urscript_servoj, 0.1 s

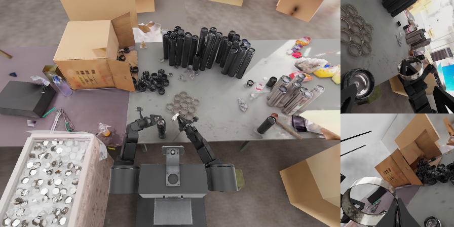R joints -8 15 24 -94 -58 17 3, 457 -52 264, 75 62 24, 62 -51 -59, 2. L joints 13 -15 -7 116 75 20 -63, 425 94 308, 51 -81 -27, -31 -47 82, 99. Camera -153 15 1311, 52 -1 -85, -1 -100 0
servoj([-0.1450, 0.2688, 0.4186, -1.6426, -1.0144, 0.3034, 0.0531]) # right
rq_move(250) # right
servoj([0.2211, -0.2569, -0.1149, 2.0161, 1.3004, 0.3405, -1.1065]) # left
rq_move(3) # left

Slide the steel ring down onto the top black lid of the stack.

servoj([-0.1949, 0.2809, 0.4353, -1.5917, -0.9462, 0.4345, -0.0210]) # right
rq_move(255) # right
servoj([0.2320, -0.0766, -0.1823, 2.0319, 1.2785, 0.4845, -1.0432]) # left
rq_move(0) # left
